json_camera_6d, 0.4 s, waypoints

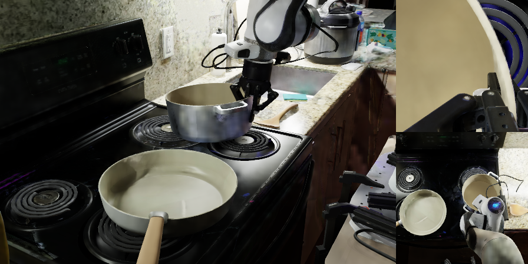R 141 -41 1217, -9 90 43, 90 26 -36, 5. Camera 594, 0 -91 -41
{"arm": {"position": [0.141, -0.041, 1.217], "rotation": [0.436, -0.355, 0.827, 0.896, 0.261, -0.360], "gripper": 0.005}}

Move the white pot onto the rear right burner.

{"arm": {"position": [0.130, -0.068, 1.221], "rotation": [0.446, -0.367, 0.816, 0.883, 0.330, -0.334], "gripper": 0.000}}
